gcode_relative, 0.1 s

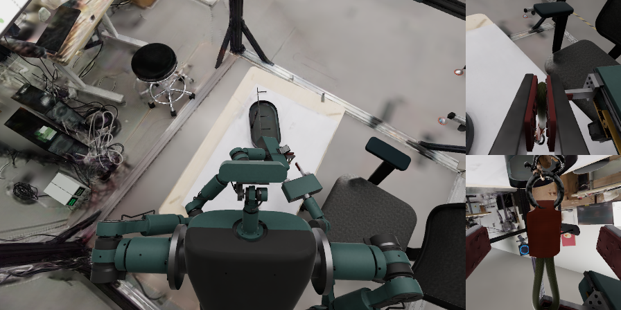R 355 -196 145, 90 38 -21, -36 92 15, 69. L 385 -188 224, 19 -82 -55, -93 -33 18, 5. Camera 49 35 1185, 33 2 -95, 3 -100 -1

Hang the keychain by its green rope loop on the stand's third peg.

T1 G91 G1 X0.8 Y-5.7 Z-0.2 A-0.6 B0.0 C1.1 S85.8
T2 G91 G1 X3.0 Y1.4 Z-0.1 A-0.1 B-0.5 C1.2 S0.0
